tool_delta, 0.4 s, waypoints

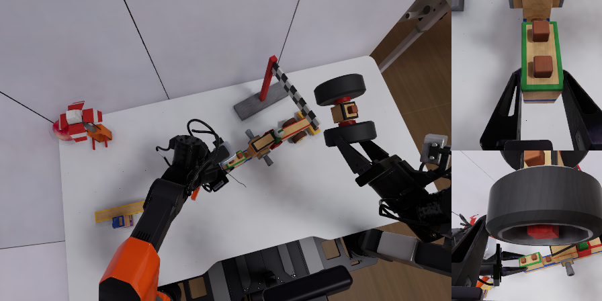R 234 448 152, -50 18 85, 73 62 30, 88. L 4 674 157, 59 72 37, 53 0 -85, 31. Camera 823, 0 96 28, 100 0 0

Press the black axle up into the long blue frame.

R333503511507472492483 L500500500500500500469
